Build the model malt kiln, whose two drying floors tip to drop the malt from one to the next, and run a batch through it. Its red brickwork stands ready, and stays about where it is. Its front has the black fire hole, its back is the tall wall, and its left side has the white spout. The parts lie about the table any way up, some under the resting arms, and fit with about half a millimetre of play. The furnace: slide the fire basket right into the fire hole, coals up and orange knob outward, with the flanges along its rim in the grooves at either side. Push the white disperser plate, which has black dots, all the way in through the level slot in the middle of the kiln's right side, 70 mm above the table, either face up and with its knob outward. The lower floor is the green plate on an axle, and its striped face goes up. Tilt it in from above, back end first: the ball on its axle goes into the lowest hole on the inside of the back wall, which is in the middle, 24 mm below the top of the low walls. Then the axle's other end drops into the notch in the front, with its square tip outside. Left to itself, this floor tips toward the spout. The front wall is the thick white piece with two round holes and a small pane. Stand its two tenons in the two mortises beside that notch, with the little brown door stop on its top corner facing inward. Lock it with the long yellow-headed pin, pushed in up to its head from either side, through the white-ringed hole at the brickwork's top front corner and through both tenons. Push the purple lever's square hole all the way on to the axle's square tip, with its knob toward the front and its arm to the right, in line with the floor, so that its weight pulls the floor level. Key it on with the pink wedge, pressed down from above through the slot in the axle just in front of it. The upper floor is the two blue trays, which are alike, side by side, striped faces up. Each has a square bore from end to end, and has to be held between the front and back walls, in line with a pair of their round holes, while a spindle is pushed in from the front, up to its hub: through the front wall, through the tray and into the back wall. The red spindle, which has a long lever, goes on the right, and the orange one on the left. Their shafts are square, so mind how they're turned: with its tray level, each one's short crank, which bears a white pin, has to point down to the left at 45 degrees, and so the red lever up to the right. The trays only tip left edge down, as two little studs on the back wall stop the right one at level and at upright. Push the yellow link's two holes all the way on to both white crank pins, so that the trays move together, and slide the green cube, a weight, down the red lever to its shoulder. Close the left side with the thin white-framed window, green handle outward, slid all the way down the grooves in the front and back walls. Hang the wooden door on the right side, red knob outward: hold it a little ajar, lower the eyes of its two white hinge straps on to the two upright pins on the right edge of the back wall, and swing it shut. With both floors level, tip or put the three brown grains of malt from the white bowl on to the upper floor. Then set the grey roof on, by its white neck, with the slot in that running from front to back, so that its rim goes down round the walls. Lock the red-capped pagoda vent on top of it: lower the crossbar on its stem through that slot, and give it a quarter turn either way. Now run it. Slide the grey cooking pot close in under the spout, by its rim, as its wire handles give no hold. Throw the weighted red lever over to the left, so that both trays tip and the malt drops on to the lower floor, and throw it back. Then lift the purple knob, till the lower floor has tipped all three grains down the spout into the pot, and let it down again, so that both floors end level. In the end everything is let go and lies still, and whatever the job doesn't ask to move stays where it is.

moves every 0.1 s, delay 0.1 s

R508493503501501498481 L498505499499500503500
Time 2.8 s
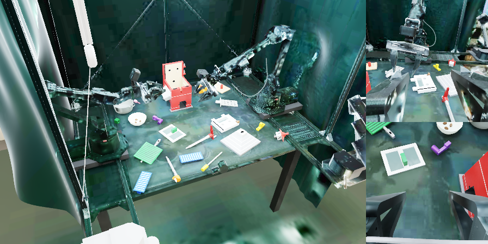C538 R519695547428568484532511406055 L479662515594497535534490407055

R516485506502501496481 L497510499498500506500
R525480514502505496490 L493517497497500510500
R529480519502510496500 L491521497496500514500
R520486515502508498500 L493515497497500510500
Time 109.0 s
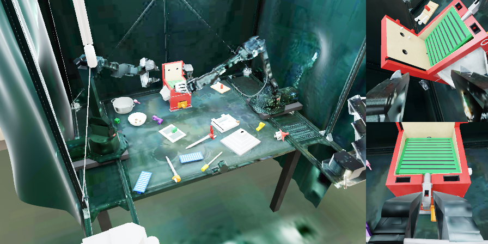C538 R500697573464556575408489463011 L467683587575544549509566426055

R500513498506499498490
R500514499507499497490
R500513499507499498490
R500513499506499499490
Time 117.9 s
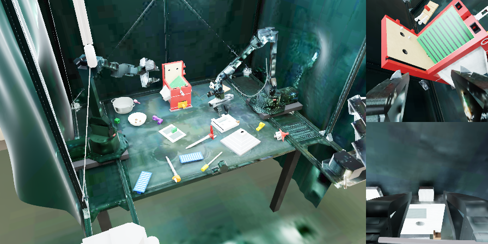C538 R560733557515597479416501446040 L467683587575544549509566426055

hold
R501500500500500499460
R501501500500500499460
R500500500500500500474
R499500501500500500481
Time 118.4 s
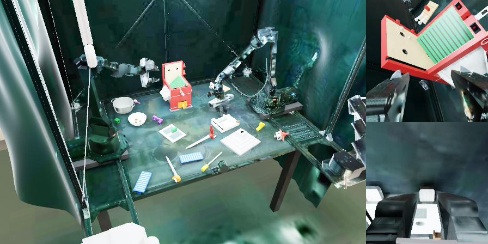C538 R560733557515597479416501446020 L467683587575544549509566426055

R500500500500500500481
R500500500500500500481
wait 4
R500491501 L500500500500500500479
R500482501 L500499500500501500479
R494473497497504499490 L500500500500500500489
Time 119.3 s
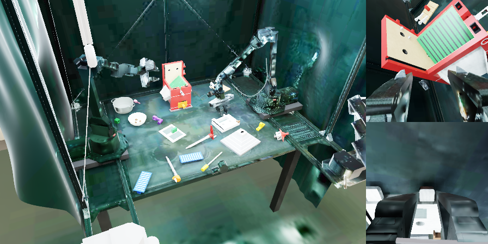C538 R561731557517596479417503445020 L467683587576544549509566426036

R487468493495510499490
R480469489491515498490
R476471488489517497490
R474472488487518496490
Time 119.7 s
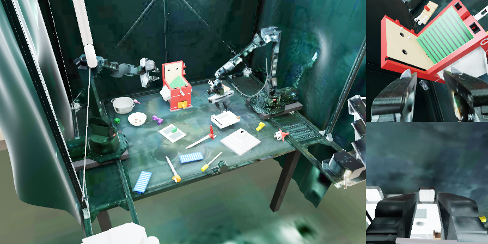C538 R558723553519593469411503456020 L467683587576544549509566426035

R473473487487518496490
R472473487486518496490
R472472488485517496490
R470469489484516496490
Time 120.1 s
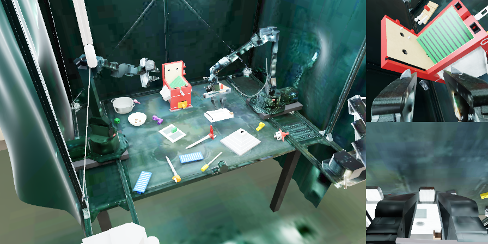C538 R551715547518585451404504473020 L467683587575544549509566426035

R469467491484516496490
R468464492483515496490
R468462493482515496490
R468459495482514497490 L505492494500502498500
